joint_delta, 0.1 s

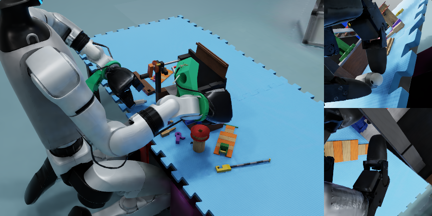R joints -19 -19 5 8 -27 30 9, 379 -139 116, 22 67 -71, 98 -18 13, 25, tips 6 70 125, 3 103 118, -42 46 51. L joints -40 52 -84 11 73 -8 41, 260 79 21, 44 -8 -90, 23 97 3, 16, tips -4 -78 126, -5 -102 122, -46 -48 60. Camera -94 -681 655, 41 67 -62, 85 -53 0

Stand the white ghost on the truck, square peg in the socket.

R513465489483502440494508i500499500m500500500 L499512512467487502503484t500500500i500500500
